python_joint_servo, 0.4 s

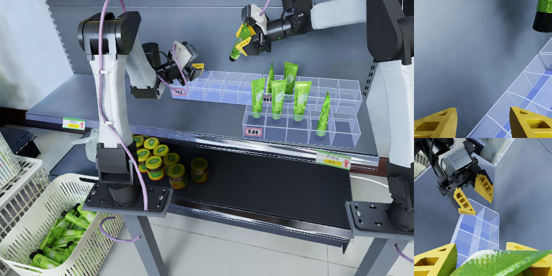R joints 28 119 96 -6 -48 -54, 434 63 679, 17 93 -31, 86 2 51, 35. L joints 1 115 46 68 42 34, 475 209 597, 75 -66 -2, -56 -63 -54, 39. Camera -416 1 1016, 75 17 -64, 16 -98 -8
right.servo_j([0.490, 2.073, 1.684, -0.104, -0.841, -0.951])
right.gripper.move(0.035)
left.servo_j([0.020, 2.014, 0.806, 1.179, 0.741, 0.592])
left.gripper.move(0.039)

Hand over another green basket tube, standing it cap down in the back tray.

right.servo_j([0.490, 2.073, 1.684, -0.103, -0.841, -0.951])
right.gripper.move(0.000)
left.servo_j([0.129, 2.002, 0.800, 1.081, 0.705, 0.593])
left.gripper.move(0.038)
